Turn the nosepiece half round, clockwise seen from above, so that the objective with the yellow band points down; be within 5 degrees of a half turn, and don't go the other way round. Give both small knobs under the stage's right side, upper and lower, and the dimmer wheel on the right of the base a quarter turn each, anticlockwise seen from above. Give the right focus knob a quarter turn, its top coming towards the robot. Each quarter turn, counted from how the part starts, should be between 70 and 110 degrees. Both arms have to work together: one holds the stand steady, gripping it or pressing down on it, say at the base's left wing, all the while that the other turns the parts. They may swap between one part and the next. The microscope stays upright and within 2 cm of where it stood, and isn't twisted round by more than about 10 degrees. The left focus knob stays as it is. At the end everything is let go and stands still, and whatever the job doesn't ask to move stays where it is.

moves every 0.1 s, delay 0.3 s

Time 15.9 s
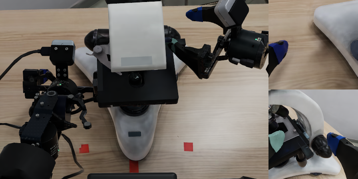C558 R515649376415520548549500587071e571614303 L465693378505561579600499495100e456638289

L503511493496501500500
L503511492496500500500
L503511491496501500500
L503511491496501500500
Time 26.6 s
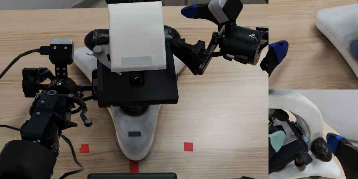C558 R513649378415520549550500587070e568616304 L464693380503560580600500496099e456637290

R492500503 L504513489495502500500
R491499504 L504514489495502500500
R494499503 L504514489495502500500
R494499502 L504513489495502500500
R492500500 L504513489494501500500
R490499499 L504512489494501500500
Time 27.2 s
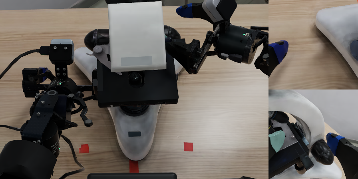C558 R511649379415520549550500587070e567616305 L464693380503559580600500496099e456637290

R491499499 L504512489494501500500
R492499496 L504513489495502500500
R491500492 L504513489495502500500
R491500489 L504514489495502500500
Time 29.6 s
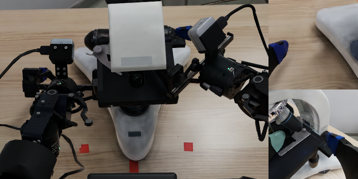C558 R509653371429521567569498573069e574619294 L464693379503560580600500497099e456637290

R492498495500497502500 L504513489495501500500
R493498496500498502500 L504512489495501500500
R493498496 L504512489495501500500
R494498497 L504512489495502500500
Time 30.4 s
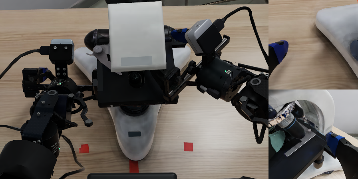C558 R507652369427520566567499574069e574619293 L464693380503560580600500497099e456637290

L504514489495501500500
L504513489494501500500
L504512489494501500500
R507500500 L504512489494501500500
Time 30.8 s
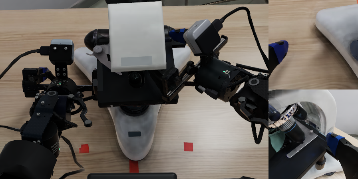C558 R506652369427519565567500574069e574620293 L464693380503559581600500496099e456637290

R514500499 L504512489494501500500
R526501493499504499500 L504513489495502500500
R536503488498508497500 L504513489495502500500
R531503492499508497500 L504513489495502500500
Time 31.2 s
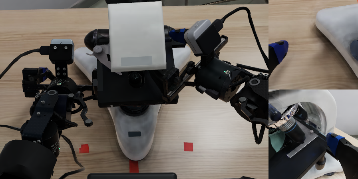C558 R507652368426519565566500575069e575619293 L464693380503560580600500497099e456637291

R530501492499510497486 L504513489495502500500
R534500488497514496486 L504513489495502500500
R537502486496514495493 L504514489495502500500
R529511495493514497492 L504514489495502500500
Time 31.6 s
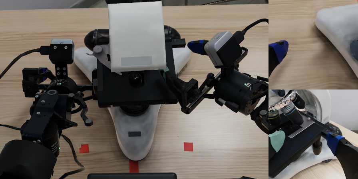C558 R515653363429521567569501572067e580616287 L464693380503560580600500497099e456637291

R525521503490515499492 L504513489495501500500
R523526508488515500489 L504512489495501500500
R523528511487516500492 L504512489495501500500
R524529512487516500489 L504512489495501500500
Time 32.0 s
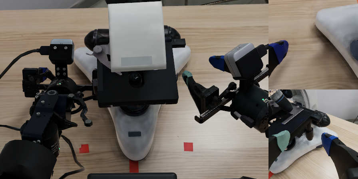C558 R525655359442529576580505559051e585612281 L464693380503559580600500496099e456637291

R524529511487516500492 L504513489495502500500
R524530511487516500489e490515501 L504513489495502500500
R524529512487516500493e488515501 L504514489495502500500
R520531512487517501491 L504514489495502500500
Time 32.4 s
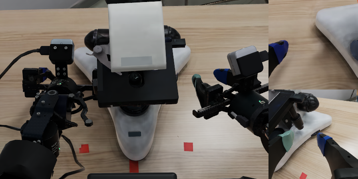C558 R530666361455542579589517542037e582616282 L464693380503559580600500497099e456637290

R516532512488517501494 L504514489495501500500
R507533514488517503492 L504513489494501500500
R503532517489517504494 L504513489494501500500
R505519512494511501500e477516505 L504512489494501500500
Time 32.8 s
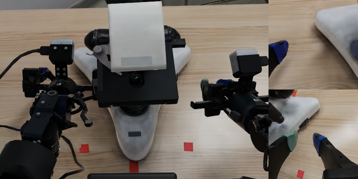C558 R535677365467554577594524523026e578621283 L464693380503559581600500496099e456637290

R507521511494512501495e475515505 L504512489494501500500
R507527511491516503495 L504513489495502500500
R504524506491511502500 L504513489495502500500
R501515506495508500500 L504514489495502500500
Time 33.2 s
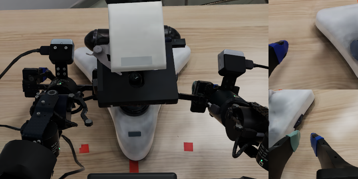C558 R531688369476563574595531504018e567629287 L464693380503559580600500497099e456637291

R501514506497507499500 L504514489495502500500
R496513503497506500500 L504514489495502500500
R503508502497505499500e487504502 L504512489495501500500
R505506502498503498500e490503500 L504511489494501500500
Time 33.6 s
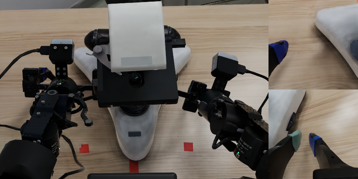C558 R529697372484568571593534489014e557632291 L464693380503559580600500496099e456637291

R503506500499503499500 L504512489494502500500
R501508497498503499500 L504513489495502500500
R502506499498503499500 L504513489496502500500
R503506499498502499500 L504513490496502500500
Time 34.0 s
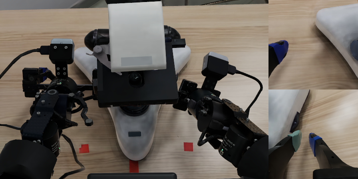C558 R526698373485569571593535486014e552634292 L464693379503560580600500497099e456637290

R504506499498502498500 L504513489495502500500
R503505500499502498500 L504513489495502500500
R505503501499502498500 L504513489495502500500
R508503501499502498500 L504513489495502500500
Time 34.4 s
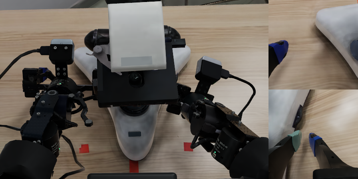C558 R523700372485569570592535485014e549634292 L464693380503559580600500497099e456637290

R510502501499502498500 L504514489495502500500
R509502500499502498500 L504514489495502500500
R508502500499502498500 L504514489494501500500
R509502500498502498500 L503513489494501500500
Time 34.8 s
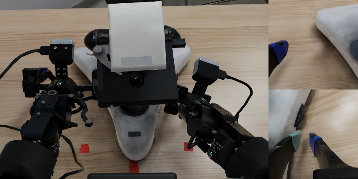C558 R522701373485569571592535485014e548635292 L464693380503559580600500496099e456637290

R507501501 L504512489494501500500
R505501501 L504511489494501500500
R504501500 L504512489495502500500
R503501499 L504512490496502500500
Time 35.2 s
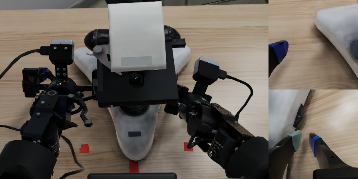C558 R522701373486570570592535485014e548635293 L464693380503559580600500496099e456637290

L504513490496502500500
L504513490495502500500
L504513489495502500500
L503512489495501500500
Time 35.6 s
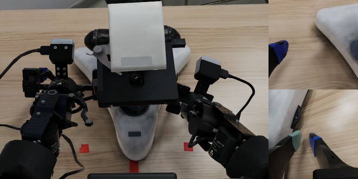C558 R524701373487570570593534484014e548634293 L464693379503560580600500497099e456637290

R498501505 L503511489495501500500
R497502510 L504512489495502500500
R495501513 L504513490495502500500
R493500513 L504513490495502500500
R492498509 L504513490495502500500
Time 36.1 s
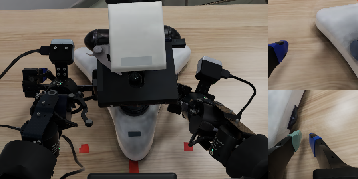C558 R524702374488571570593533483014e547634294 L464693379503560580600500497099e456637290

R490497506 L504512490495501500500
R487496505 L504511490495501500500
R484494506 L504511490495501500500
R485494506502498502500 L504512490495502500500
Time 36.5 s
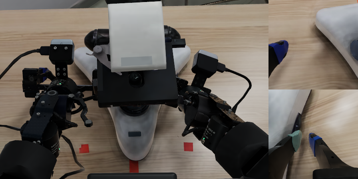C558 R523702377488571569593533482014e543632298 L464693379503560580600500496099e456637290

R485493506503498503500 L504512490495502500500
R486492507503497503500 L504513490495502500500
R487492509503497503500 L504513490495502500500
R488492510503497503500 L504513490495502500500
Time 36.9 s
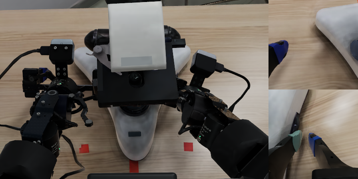C558 R523703377492573568593530479013e541632299 L464693379503560580600500497099e456637290

R488491511503497503500 L503512489495501500500
R488491511503497503500 L503511489495501500500
R488490512503497503500 L504511489495501500500
R488490512504497503500 L504512490495502500500
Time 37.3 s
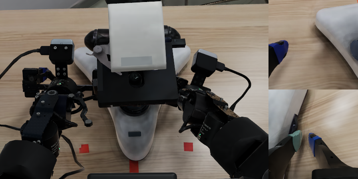C558 R524704378492573568593530479012e541631300 L464693379503560580600500496099e456637290

R488490512504497503500 L504513490495502500500
R488490512504498503500 L503513490495502500500
R488490512503498503500 L503512490495501500500
R487491510503497503500 L504511490495501500500
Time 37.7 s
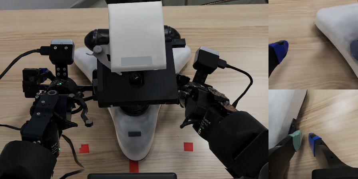C558 R525704379492573568593530480012e539630302 L464693379503560580600500497099e456637290

R486491508503497503500 L504511490495501500500
R490494505503497503500 L503511490495501500500
R495496504503497503500 L503512490495502500500
R499497503503498503500 L504512490496502500500
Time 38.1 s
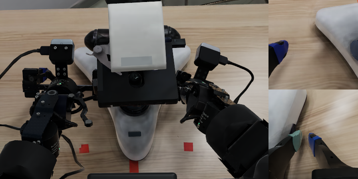C558 R526703381492573568593530480012e537628305 L464693379503560580600500496099e456637290

R503499501502499502500 L504513490496502500500
R501497495 L503513490495501500500
R498496489 L503513490495501500500
R495497486 L504513490495501500500
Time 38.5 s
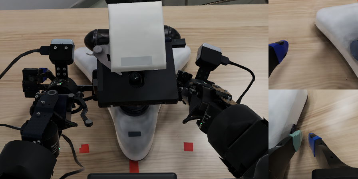C558 R526703381489572569593532482012e538628304 L464693379503560580600500496099e456637290

R493497490 L504512490495501500500
R494498492 L503512490495501500500
R496500492 L503511490495501500500
R497501492 L504510490495501500500
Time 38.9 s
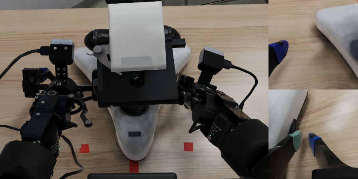C558 R526701378488570570593533483012e545632298 L464693379503559580600500496099e456637290

R498500492 L504511490495501500500
R498500494 L503511490495501500500
R499501496 L503512490495502500500
L504513490496502500500
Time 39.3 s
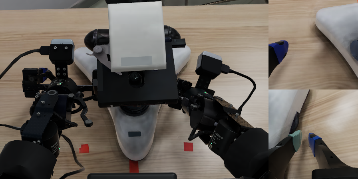C558 R524701375487570570593533484012e547633295 L464693379503560580600500496099e456637290

L504513490496501500500
L504513490495501500500
L503512490495501500500
L503511490495501500500
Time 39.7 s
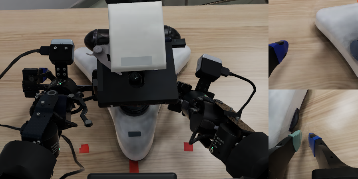C558 R524701374487570570593533484012e548634294 L464693379503560580600500496099e456637290

L504511490495501500500
L504511490495501500500
L503512490495501500500
L504512490495501500500
R495501508 L504513490495501500500
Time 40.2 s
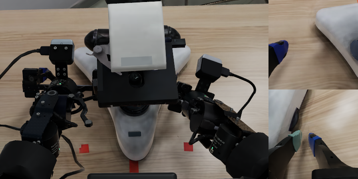C558 R524701374487570570593533484012e547634294 L464693379503560580600500496099e456637290

R491503515 L504513490495501500500
R488499514 L504513490495502500500
R489496509 L504512490495502500500
R488495506 L504511490495501500500
R485494506 L503511490495501500500
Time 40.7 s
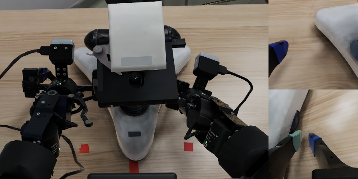C558 R523702376488571570593533482012e544633297 L464693379503560580600500496099e456637290

R486494506502498502500 L503512490495501500500
R486494505502497502500 L504513490495502500500
R487493507502497502500 L504513490495502500500
R488493508502497502500 L504513490495501500500
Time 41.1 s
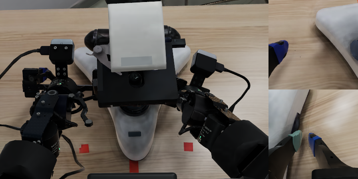C558 R523703377491572569593531479012e542632299 L464693379503560580600500496099e456637290

R489492510503497502500 L504512490495501500500
R489492511503497502500 L504511489495501500500
R489491511503497502500 L504511489495501500500
R489491511503497503500 L504511490495502500500
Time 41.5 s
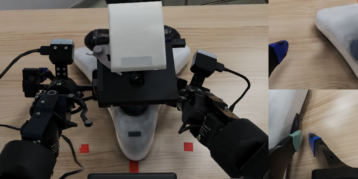C558 R523703377491573568593531479012e541632300 L464693379503560580600500496099e456637290

R489491512503497503500 L504512490495502500500
R489491512503497502500 L504512490495502500500
R488491512503498502500 L503512490495502500500
R488491511503498503500 L504512490496502500500
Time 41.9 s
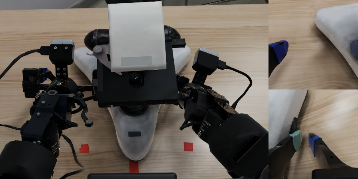C558 R525703379491573568593530480012e540630302 L464693379503560580600500497099e456637290

R487491510503497503500 L503512490495502500500
R487491508503497503500 L504512490495502500500
R491493506503497502500 L504512490495501500500
R495495504503497503500 L503513490495501500500
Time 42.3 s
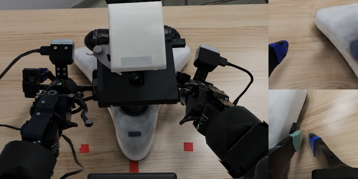C558 R525703381492573568593530480012e537628304 L464693379503560580600500497099e456637290

R499497503503497503500 L503513490495502500500
R504499501502498502500 L504513490495502500500
R502498494 L504512490495501500500
R499496490 L503511490495501500500
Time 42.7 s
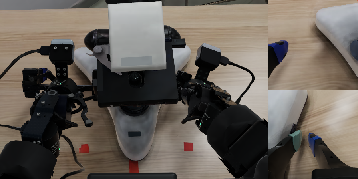C558 R526703381489572569593532482012e538628304 L464693379503560580600500496099e456637290

R494497487 L503511490495501500500
R493497490 L504511490495501500500
R496497495 L504512490495501500500
R499499495 L504513490495501500500
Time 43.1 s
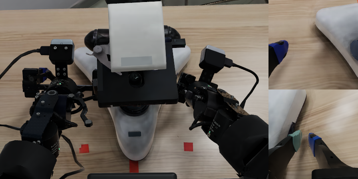C558 R526702379488570570593533483012e543631300 L464693379503560580600500496099e456637290

R498500494 L504513490495501500500
R497501493 L503512490495501500500
R497502492 L504511490495502500500
R499501494 L504511490495501500500
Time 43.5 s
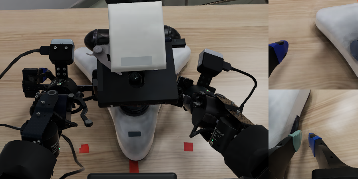C558 R525701377487570570593534484012e547633296 L464693379503560580600500496099e456637290

R500501496 L504512490495501500500
R500500499 L504513490496502500500
L503513490496502500500
L504512490495501500500
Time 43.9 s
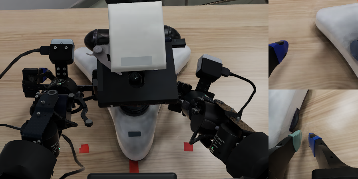C558 R524701374486570570593534484012e548634294 L464693379503560580600500496099e456637290

L504512490495501500500
L504512489495501500500
L504512490495501500500
L504512490495501500500
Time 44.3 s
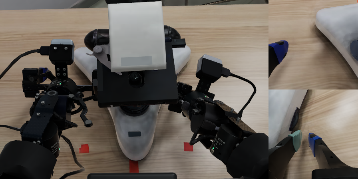C558 R524701374486570570593534484012e547634294 L464693379503559580600500496099e456637290

R495501508 L504513490495501500500
R491502515 L503513490495501500500
R488499514 L504513490495501500500
R490497508 L504512490495501500500
R488496505 L504511489494501500500
R485495506 L504511489494501500500
R485494505 L504511490495502500500
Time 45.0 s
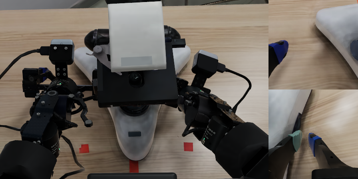C558 R523702377488571570593533482012e543632298 L464693379503559580600500496099e456637290

R486493505502498502500 L504512490496502499500
R487493507502497502500 L504513490496502499500
R488492509503497502500 L504513490496502500500
R489491511503497502500 L503512490495501500500
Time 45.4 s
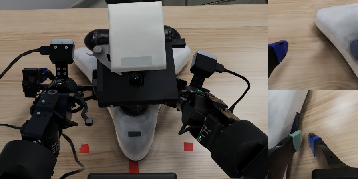C558 R523703377491572568593531479012e541632299 L464693379503560580600500497099e456637290

R489490512503497502500 L504512490495501500500
R488490510503497503500 L504512490495501500500
R487490509504497503500 L504512490495501500500
R491492507504497503500 L504512490495501500500
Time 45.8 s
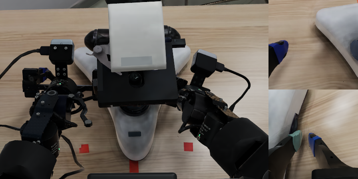C558 R524703378492573568593530479012e541631300 L464693379503560580600500496099e456637290

R495494505504497503500 L504512490495501500500
R500496504503497503500 L504512490495501500500
R503498502503498502500 L503512490495501500500
R504496497 L504512490495501500500
